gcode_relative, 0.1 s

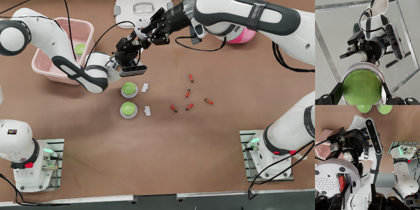R 304 -2 450, -1 81 -59, -100 -1 0, 36. L 347 7 412, 1 -50 86, 38 -80 -47, 67. Camera -272 -23 1195, 39 -1 -92, -5 -100 -1

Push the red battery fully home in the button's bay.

T1 G91 G1 X0.4 Y-0.1 Z-0.1 A0.0 B0.0 C0.0 S35.7
T2 G91 G1 X0.0 Y0.0 Z0.0 A0.0 B0.0 C0.0 S27.5
